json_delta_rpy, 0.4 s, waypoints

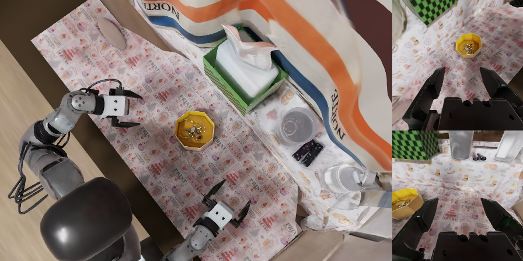R 304 -125 122, 94 21 -28, 21 -98 0, 82. L 221 218 160, 64 -44 -63, -66 -74 -15, 68. Camera 214 -62 1072, 11 15 -98, 80 -60 0

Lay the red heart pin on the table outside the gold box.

{"right": {"position": {"x": 0.0, "y": -0.1, "z": 0.0}}, "left": {"position": {"x": 36.4, "y": -35.2, "z": -20.2}, "rotation": {"roll": 11.9, "pitch": 10.0, "yaw": -9.5}, "grip": 0.73}}
